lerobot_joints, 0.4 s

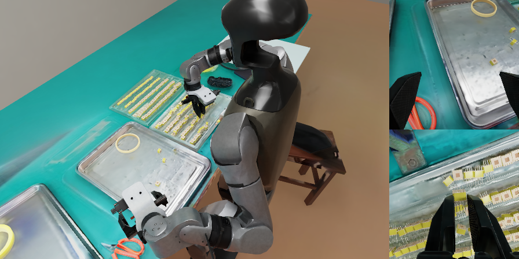R joints -72 -49 81 28 1 -47 74, 227 -135 67, -34 11 -94, 34 94 -1, 12. L joints 25 22 52 -35 -9 41 -70, 165 277 132, 76 -31 -58, -34 -94 5, 82. Camera -101 438 714, 35 -57 -74, -85 -53 0
{"right_j1.pos": -71.5, "right_j2.pos": -49.1, "right_j3.pos": 80.8, "right_j4.pos": 28.5, "right_j5.pos": 0.8, "right_j6.pos": -46.6, "right_j7.pos": 74.0, "right_grip.pos": 14, "left_j1.pos": 25.3, "left_j2.pos": 21.6, "left_j3.pos": 52.4, "left_j4.pos": -35.3, "left_j5.pos": -9.5, "left_j6.pos": 41.3, "left_j7.pos": -70.5, "left_grip.pos": 100}

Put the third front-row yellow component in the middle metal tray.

{"right_j1.pos": -71.5, "right_j2.pos": -49.0, "right_j3.pos": 80.5, "right_j4.pos": 29.4, "right_j5.pos": 1.2, "right_j6.pos": -47.1, "right_j7.pos": 74.0, "right_grip.pos": 5, "left_j1.pos": 25.3, "left_j2.pos": 21.6, "left_j3.pos": 52.4, "left_j4.pos": -35.3, "left_j5.pos": -9.5, "left_j6.pos": 41.3, "left_j7.pos": -70.5, "left_grip.pos": 100}
